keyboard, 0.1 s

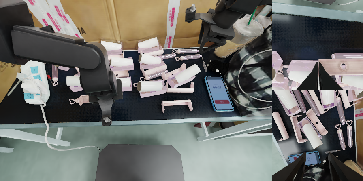R 226 291 337, -12 99 7, 19 -5 98, 42. L -98 412 197, -3 98 18, -99 -1 -13, 1. Base. Camera 484, 0 88 48, 100 0 0

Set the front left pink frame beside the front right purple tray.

L> d22 f2 s12 k1 e1 j1 x1
